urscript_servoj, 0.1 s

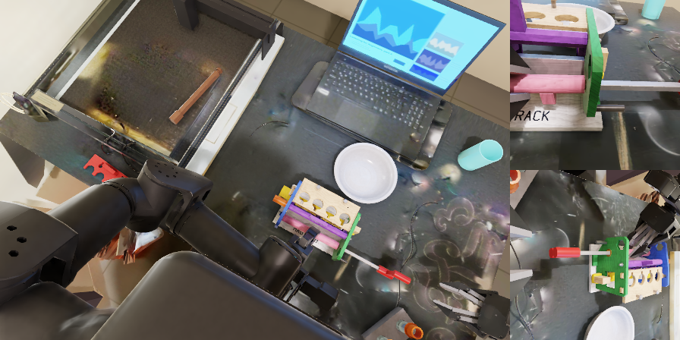R joints -12 -79 49 -79 -31 -30 61, 303 -387 153, 0 70 -71, 100 1 1, 33. L joints -35 10 -97 -106 32 81 49, 292 -84 62, 72 -23 -66, -68 -3 -73, 19. Camera 166 16 899, 24 13 -96, 49 -87 0
servoj([-0.2012, -1.3807, 0.8609, -1.3760, -0.5361, -0.5209, 1.0640]) # right
rq_move(175) # right
servoj([-0.6099, 0.1731, -1.6952, -1.8416, 0.5665, 1.4089, 0.8592]) # left
rq_move(209) # left

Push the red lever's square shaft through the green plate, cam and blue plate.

servoj([-0.1867, -1.3472, 0.8271, -1.3294, -0.5153, -0.5231, 1.1012]) # right
rq_move(174) # right
rq_move(255) # left
